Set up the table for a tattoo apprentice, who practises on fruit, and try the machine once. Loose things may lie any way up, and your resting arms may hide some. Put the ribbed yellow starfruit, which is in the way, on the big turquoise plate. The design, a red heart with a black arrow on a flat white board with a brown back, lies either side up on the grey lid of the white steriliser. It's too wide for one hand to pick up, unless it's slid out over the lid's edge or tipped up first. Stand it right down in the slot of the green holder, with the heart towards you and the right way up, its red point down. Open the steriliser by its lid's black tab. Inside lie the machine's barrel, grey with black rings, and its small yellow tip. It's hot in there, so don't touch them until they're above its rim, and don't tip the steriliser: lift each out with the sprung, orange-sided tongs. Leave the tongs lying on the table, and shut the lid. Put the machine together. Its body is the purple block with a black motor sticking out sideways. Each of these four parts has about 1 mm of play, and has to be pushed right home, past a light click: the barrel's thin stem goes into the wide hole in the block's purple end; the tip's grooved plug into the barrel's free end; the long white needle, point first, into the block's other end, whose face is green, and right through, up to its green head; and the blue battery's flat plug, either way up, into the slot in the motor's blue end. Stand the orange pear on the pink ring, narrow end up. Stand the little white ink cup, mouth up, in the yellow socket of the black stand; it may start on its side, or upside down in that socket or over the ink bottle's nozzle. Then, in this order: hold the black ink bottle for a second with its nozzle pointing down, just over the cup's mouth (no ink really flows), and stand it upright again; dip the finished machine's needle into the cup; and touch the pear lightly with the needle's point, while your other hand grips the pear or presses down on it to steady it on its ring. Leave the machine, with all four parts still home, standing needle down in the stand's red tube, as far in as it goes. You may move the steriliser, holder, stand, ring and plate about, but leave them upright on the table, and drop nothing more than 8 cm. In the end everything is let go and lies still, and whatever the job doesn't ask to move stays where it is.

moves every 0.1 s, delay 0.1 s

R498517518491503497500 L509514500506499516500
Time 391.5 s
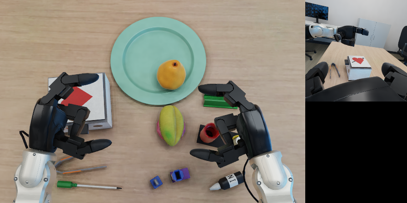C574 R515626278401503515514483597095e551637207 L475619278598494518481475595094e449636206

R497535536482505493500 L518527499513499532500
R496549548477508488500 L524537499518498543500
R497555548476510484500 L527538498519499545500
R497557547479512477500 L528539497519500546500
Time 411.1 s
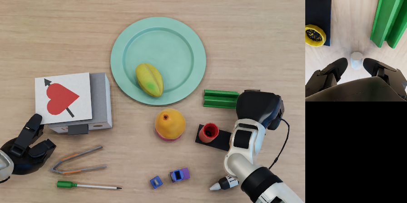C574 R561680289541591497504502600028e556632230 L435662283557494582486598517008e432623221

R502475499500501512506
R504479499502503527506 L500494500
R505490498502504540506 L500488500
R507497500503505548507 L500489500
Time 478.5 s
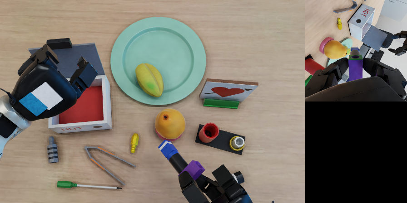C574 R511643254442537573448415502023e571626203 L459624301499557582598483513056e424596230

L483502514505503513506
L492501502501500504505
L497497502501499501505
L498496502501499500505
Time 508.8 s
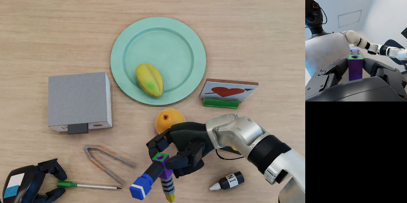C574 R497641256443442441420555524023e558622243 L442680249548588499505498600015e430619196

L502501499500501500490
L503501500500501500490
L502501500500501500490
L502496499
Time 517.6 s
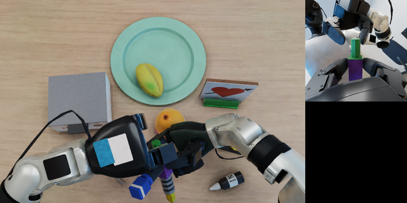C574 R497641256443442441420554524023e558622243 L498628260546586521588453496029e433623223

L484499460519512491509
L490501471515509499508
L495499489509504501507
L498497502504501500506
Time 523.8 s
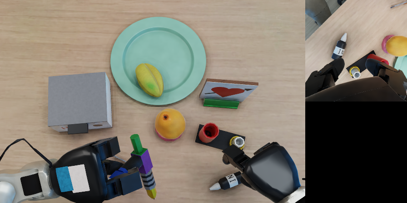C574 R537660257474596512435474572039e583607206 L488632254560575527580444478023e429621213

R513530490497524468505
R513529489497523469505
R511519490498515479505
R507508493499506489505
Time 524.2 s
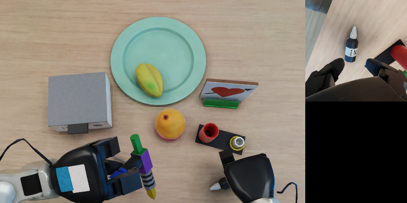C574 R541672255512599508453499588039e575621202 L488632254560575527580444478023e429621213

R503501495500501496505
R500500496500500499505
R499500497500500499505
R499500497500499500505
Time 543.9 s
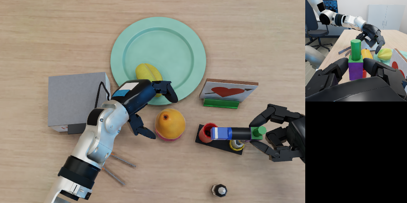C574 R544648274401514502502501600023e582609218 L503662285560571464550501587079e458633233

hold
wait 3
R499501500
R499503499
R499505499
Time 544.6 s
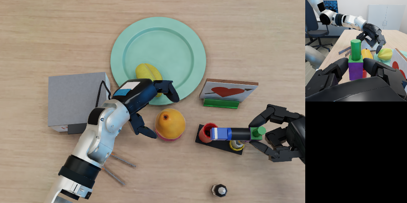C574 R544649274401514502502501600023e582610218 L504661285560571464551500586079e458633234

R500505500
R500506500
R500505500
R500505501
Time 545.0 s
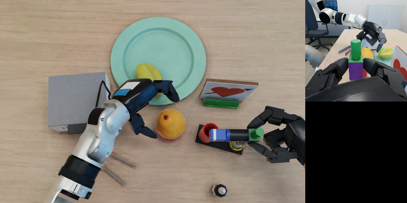C574 R544651273401514502502501600023e581611218 L504661285560572464551500586079e458633234

R500504501
R500503501
hold
hold
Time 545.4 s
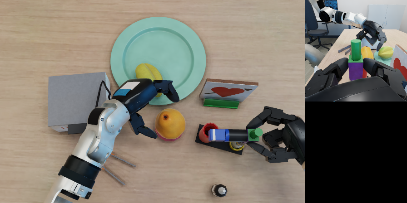C574 R543652274401514502502500600023e581613218 L504661285560572464551500586079e458633234

hold
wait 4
R501494500 L505508498
R501488499 L509516495
R500481499 L511520494
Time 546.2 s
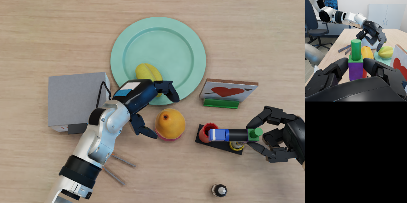C574 R544652273401515501502501600023e581612218 L505662285560572465551500586079e458633234

R499476502 L510520493
R495479484511490501490 L506516495
R491485464521479500490 L504511496
R479494451531469499490 L502506498500500500488
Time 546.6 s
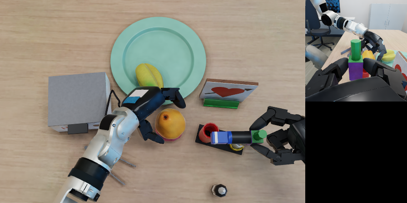C574 R544647272401515500500500600023e583607217 L508668283560571465551500586079e461633233

R468499449535465499490 L501502499500500500488
R461506460535465498490 L501501499500500500474
R459511471534465497490 L501500499500500500477
R460513488530469497490 L500500499500500500485
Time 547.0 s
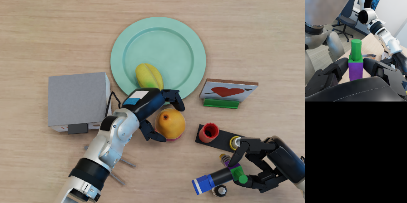C574 R530646254410526466458461582023e579616216 L508669283560572465551500586066e461634233

R464514497527473497490 L500500499500500500490
R468514504520479497490 L500501499500500500490
R470513506516483498490 L500501499499500500490
R482508504509490499490
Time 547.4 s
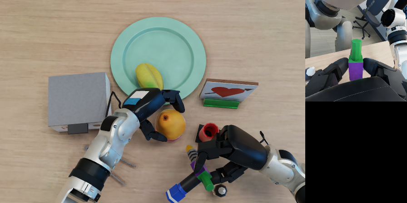C574 R516651252423541451437443552023e570625224 L508669283560572465551499586063e461634233

R494502500504495500490
R500498499
R499495500
R499495500
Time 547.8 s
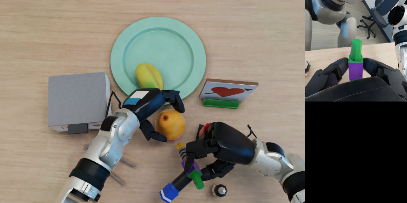C574 R512654253428546448431442543023e565628229 L508669283560572465551500586063e461634233

R499496500
R499496500
R499497500
R499498501
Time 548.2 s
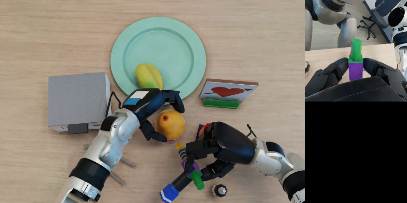C574 R512653253429546447431441542023e565627229 L508669283560572465551500586063e461634233

hold
hold
hold
hold
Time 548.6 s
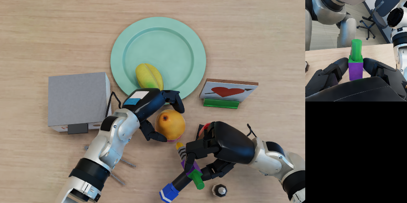C574 R512653253428546448432440542023e565627229 L508669283560572465551500586063e461634233

R498499502
R496499504
R496500504
R498501504
R499502504
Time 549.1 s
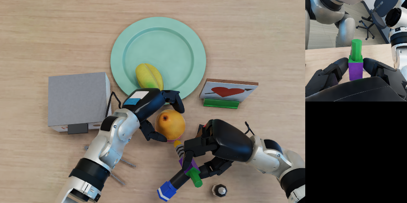C574 R511652254428545448432440541023e564627230 L508669283560572465551500586063e461634233

R499501503
hold
hold
hold
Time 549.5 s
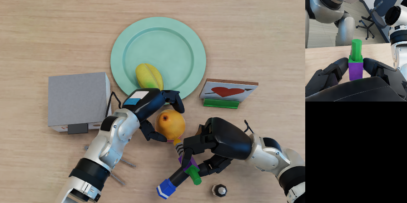C574 R511652255428546448432440542023e563627231 L508669283560572465551500586063e461634233

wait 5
R500500501
hold
hold
R499500501
hold
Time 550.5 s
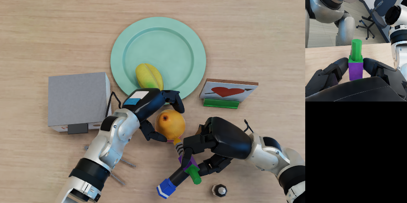C574 R511653255428546448432440542023e563627231 L508669283560572465551500586063e461634233

hold
hold
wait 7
R500500501
hold
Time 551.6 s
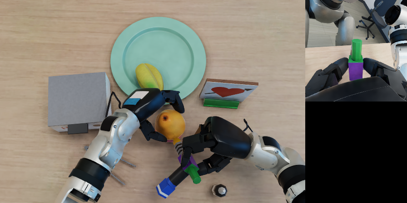C574 R511652256428546448432440542023e563627231 L508669283560572465551500586063e461634233

R499500501
hold
hold
R499500502
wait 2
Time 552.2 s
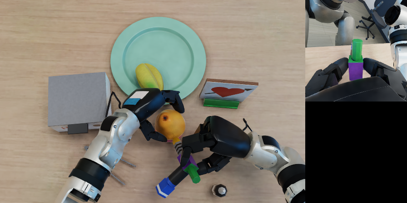C574 R510652256428546447432440541023e563627232 L508669283560572465550500586063e461634233

R500500500
hold
hold
hold
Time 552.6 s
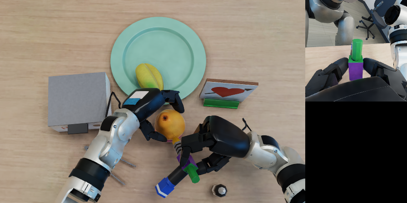C574 R510652256428546447432440541023e563627232 L508669283560572465550500586063e461634233

hold
R505495488 L501500500501500500527
R510490475 L501500500501500500527
R506490479 L500500500500500500519
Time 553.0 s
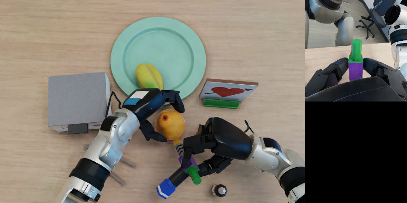C574 R512652254428546448432441543023e565627230 L508669283560572465551500586068e461634233

R498491491502498502490 L499500500500500500513
R503480511494507496490 L491486504500500500509
R511466523486516490490 L484472509500500500507
R514458531477522489490 L470461511503494498500
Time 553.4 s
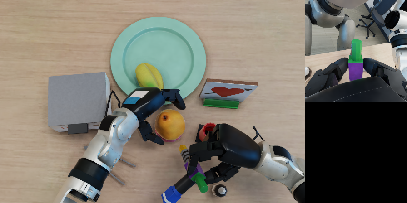C574 R515647253427548451432445548023e572623225 L507667283559572464552500586079e460634233

R510460533472523492490 L461457511505488495500
R511475534467520498490 L449454508510480492496
R513486535465518503490 L441453507514475490500
R515498535464516507490 L434453506517471489494
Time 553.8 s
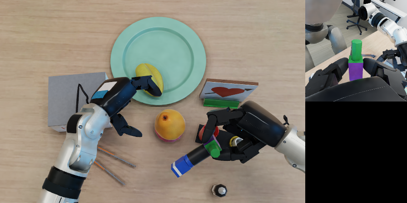C574 R520637266419539456445473579023e580611225 L492654286568570479537492593080e452634227

R517505534463514509490 L432451507518470488500
R512505522476509507490 L431451507518470488492
R507502510489504503490 L430452506517470489493
R503500502 L429454504517469489490
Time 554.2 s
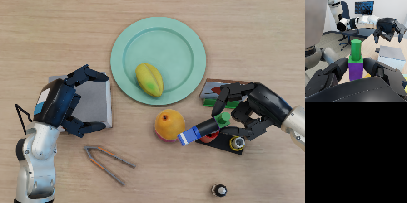C574 R525638277410515460459499591023e578612228 L469639288578560517500472596075e447635216

R501498501 L428455503516469489493
R501498501 L428457502516469489490
R501497501 L428458502515469489493
R501497501 L452472500510479493495
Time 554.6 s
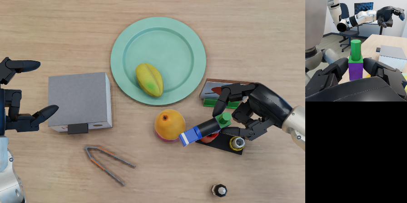C574 R525638276410514459459501591023e578612229 L445623291572542555462457582066e446635214

R501498501 L476487499504490497500
L492497498
L496499499
L497499499
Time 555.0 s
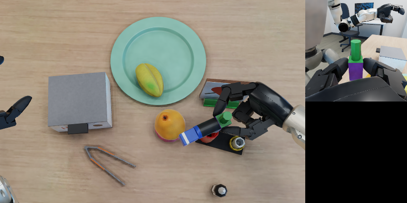C574 R525638277410514459459500591023e578612229 L437619291566535566450455574064e446635215

L497499499
L498499499
hold
hold
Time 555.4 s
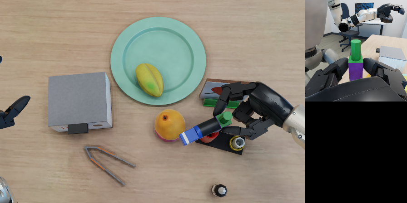C574 R525637277410514459459500591023e578612229 L436618291566535567450454573064e446634215

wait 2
R500506501
R500512501
R500518501
R499521499
R500525499
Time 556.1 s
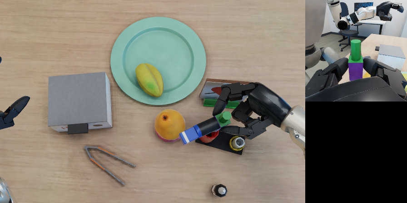C574 R525641278409514460459499591023e576615229 L436618291565535567450454573064e445634215

R500528499
R501529498
R500527498
R500519498
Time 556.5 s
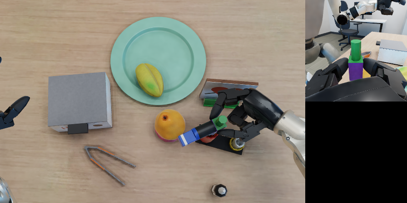C574 R525650277409513460460500591023e572620230 L436618291565535567450454573064e445634215

R500513499
R499507498500500499527
R498505498500500500527
R498503497500499500520
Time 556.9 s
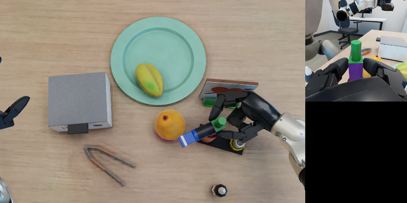C574 R526653278409514460460499592027e569622231 L436618291565535567450454573064e445634215

R498504497499499500514
R498503497498499500510
R498503497498499500508
R498503497498499500507
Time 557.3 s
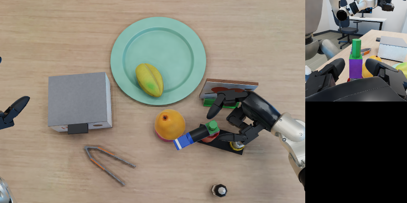C574 R526653278409514460460498592038e569622231 L436618291565535567450454573064e445634215

R498502498499499500506
R499502499499500500506
R500501499499500500505
R500501500500500500505
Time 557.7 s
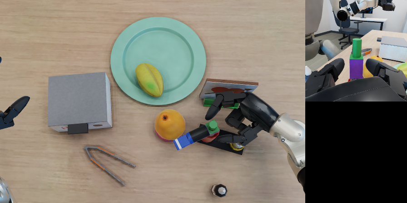C574 R525654277410514460459499591039e569622231 L436618291565535567450454573064e445634215

R512489505501501500505
R524478510501502500505
R536466507512516503506
R541461503521530507506
